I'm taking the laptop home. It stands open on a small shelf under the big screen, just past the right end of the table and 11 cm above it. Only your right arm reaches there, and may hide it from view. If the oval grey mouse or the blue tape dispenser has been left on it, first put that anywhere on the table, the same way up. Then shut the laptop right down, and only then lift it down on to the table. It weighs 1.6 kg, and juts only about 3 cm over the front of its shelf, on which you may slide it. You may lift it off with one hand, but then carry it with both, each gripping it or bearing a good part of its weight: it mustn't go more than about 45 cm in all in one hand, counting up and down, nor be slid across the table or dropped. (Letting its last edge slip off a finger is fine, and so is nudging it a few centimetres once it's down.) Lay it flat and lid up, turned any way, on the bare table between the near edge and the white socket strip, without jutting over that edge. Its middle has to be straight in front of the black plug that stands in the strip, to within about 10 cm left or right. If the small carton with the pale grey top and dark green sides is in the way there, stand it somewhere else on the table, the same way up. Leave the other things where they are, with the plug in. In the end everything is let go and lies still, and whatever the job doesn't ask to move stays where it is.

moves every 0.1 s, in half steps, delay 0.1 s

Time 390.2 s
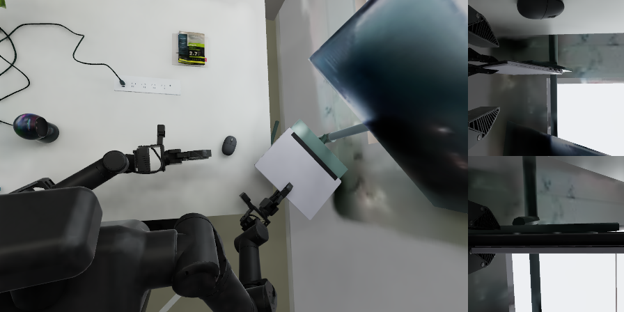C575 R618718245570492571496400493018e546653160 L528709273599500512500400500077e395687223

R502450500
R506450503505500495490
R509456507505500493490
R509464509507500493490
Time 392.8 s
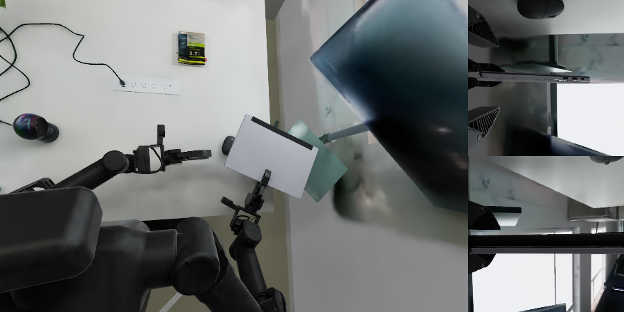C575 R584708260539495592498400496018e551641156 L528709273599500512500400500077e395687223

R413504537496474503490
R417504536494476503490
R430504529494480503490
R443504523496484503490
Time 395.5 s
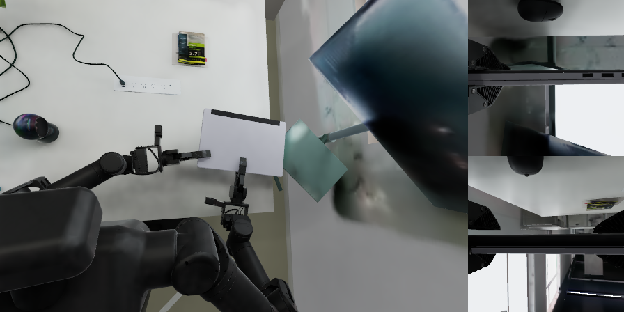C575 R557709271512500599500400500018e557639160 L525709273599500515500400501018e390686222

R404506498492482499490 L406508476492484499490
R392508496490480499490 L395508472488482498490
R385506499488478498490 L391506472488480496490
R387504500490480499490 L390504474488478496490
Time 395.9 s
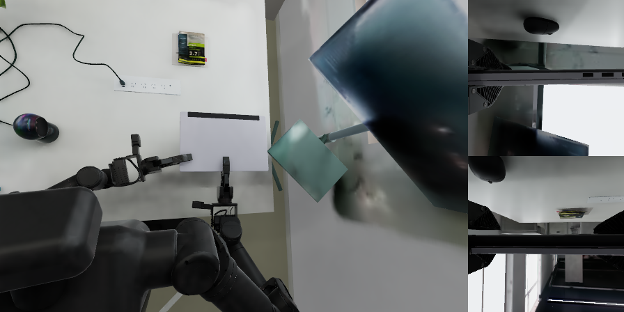C575 R538710272499506600498400506018e557639160 L506710269596500526499400506018e374685211

R385504499490480499490 L392504476488478496490
R385504501490480499490 L392504476488478496490
R386502505492480499490 L394502480488478496490e437454429
R384504505492480499490 L394502480488478496490e440450432
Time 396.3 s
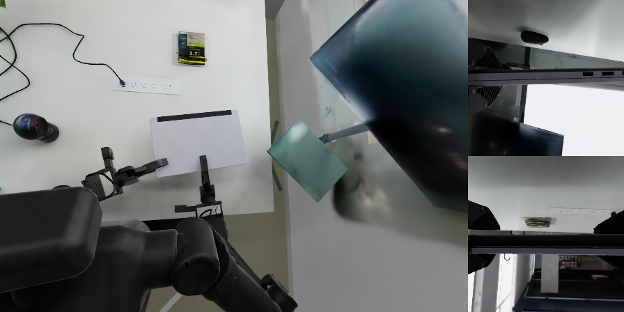C575 R515711272485513598495401513018e557641161 L483712264592501540496401512019e358678196

R386506505490480499490e499530520 L396502480488478496490
R389506504492480499490e497534522 L400504481488478496490
R392510506492480499490 L405508484490480497490
R394514506492482499490 L407512484490480497490
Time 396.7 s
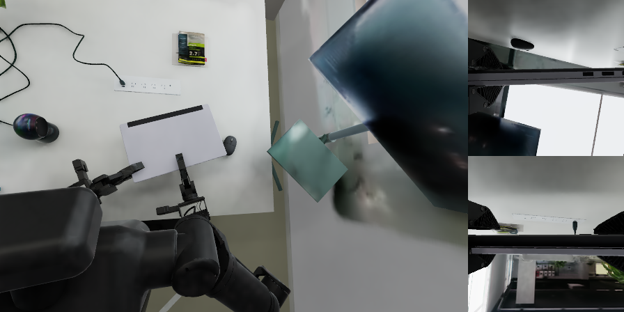C575 R493713273471520594491402518018e556647164 L462713260585503553493402518018e347667185

R396520507492482501490 L409518486490480497490
R401526505492482501490 L413522487490482497490
R404532506492484499490 L417528487490482497490
R407536504492484499490 L421534490492482497490e486474482
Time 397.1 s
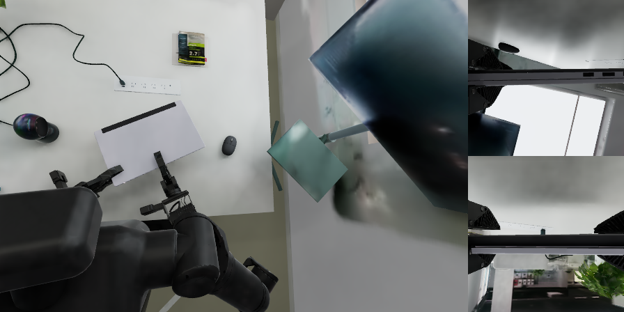C575 R473717274459526588488403522018e551657168 L444717257577506563489403522018e340658181

R413540505492484499490 L425538490492482497490e494482483
R415540505494486499490 L426536492492482497490
R441538504496492499490 L450536498494488497490
R467540502498496500490 L474538501496494499490
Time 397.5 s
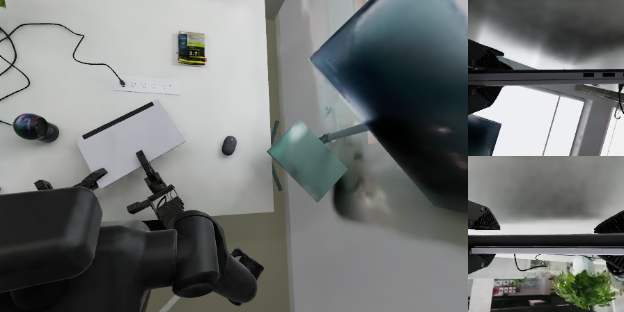C575 R456725275451530582484405525018e544666172 L430725255570508571485405526018e339655178

R488532500 L490530503
R494522499 L496520503
R496508499 L499508504500498498523
Re505502509 L499502504500498498523
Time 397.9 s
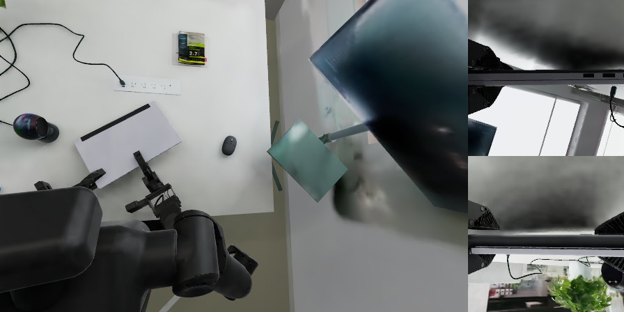C575 R454731275450530581484405526018e541669173 L428730255570509571485405527019e340656178

Re505502507 L484498486500496498520
R494498499 L465500471500496500507
R495498495489500494525 L444500448
R495500493477500489525 L431498441
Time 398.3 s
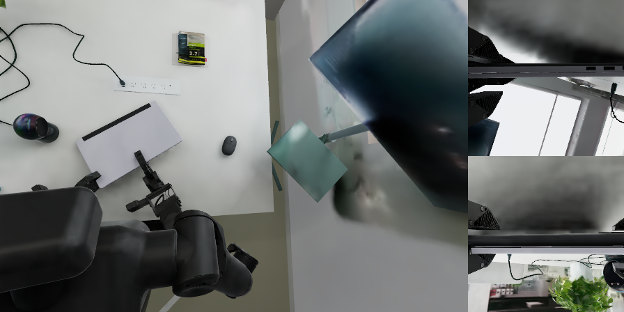C575 R454731276450532581482405526019e542669174 L424728251570506571483405525039e338654178

R502516484468500484532 L446474451496498503505
R508536473462498479518 L462450469496498503505
R510540467462498479513 L474432483498498500508
R511536465466500481506 L480434485498496502506e462432529
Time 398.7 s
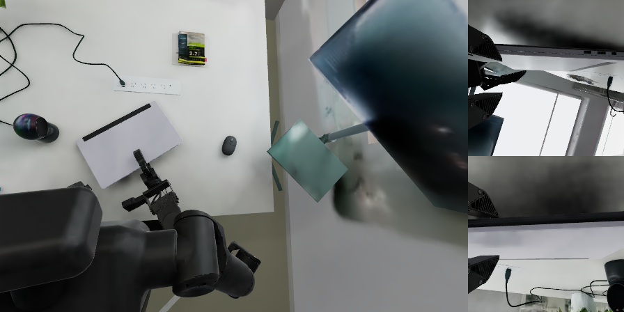C575 R456735274456554572471416546052e544668175 L415720242570507571484405526043e330642180

R515528460472500484500 L485452490498496502506e475450523
R520524452475500487500 L489472493
R531518429485500492500 L490494499
R544512411492500497500 L492502501
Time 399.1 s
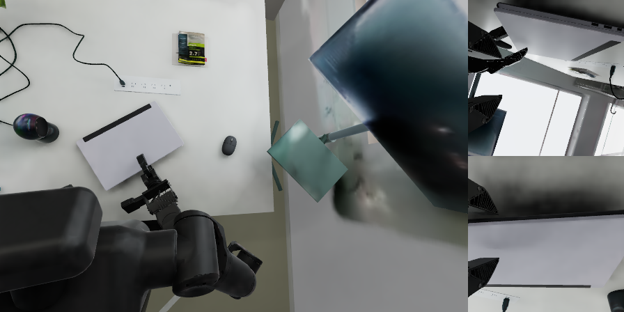C575 R460738268462569562463427558057e546666174 L414710240570507571483405526049e326633184

R537488416496498501506 L490506503
R529470429496498501506 L489506505
R519448448498498502514 L489508505
R511438459498500502511 L491508505
